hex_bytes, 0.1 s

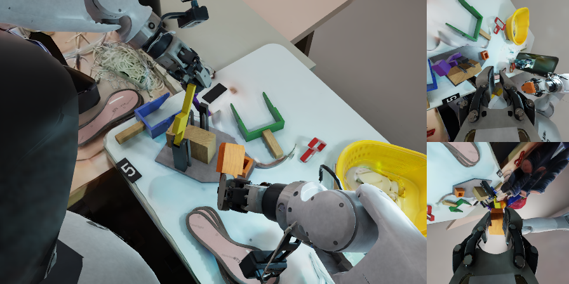R 26 707 352, -59 65 48, -79 -57 -22, 24. L -14 724 598, 72 65 -24, 53 -74 -41, 8. Camera 986, 0 84 54, 100 0 0

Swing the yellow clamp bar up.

800800800800800800FFF78B83A7CB80F7E07F3EF3
